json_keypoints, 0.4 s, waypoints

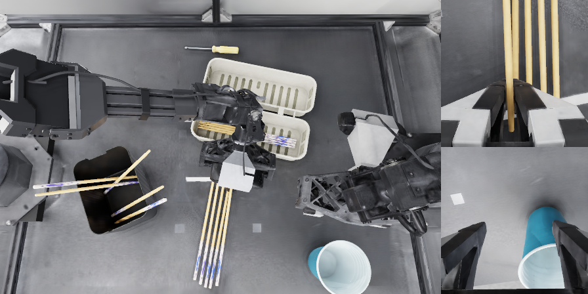R -71 -196 163, 0 1 -100, -17 -99 -1, 55. L -19 -30 21, -52 12 -85, 18 98 2, 2. Camera -123 -4 691, 28 0 -96, 0 -100 0
{"right": {"points": [-70.5, -197.0, 282.5, -64.7, -158.5, 162.9, -77.4, -232.9, 162.2]}, "left": {"points": [43.7, -43.6, 122.7, -16.5, -18.8, 21.3, -20.5, -40.4, 20.7]}}

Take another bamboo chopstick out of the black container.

{"right": {"points": [-70.3, -197.0, 282.3, -64.5, -158.1, 162.7, -77.4, -233.4, 162.0]}, "left": {"points": [42.8, -44.7, 129.0, -17.5, -22.1, 27.2, -21.3, -41.7, 27.1]}}
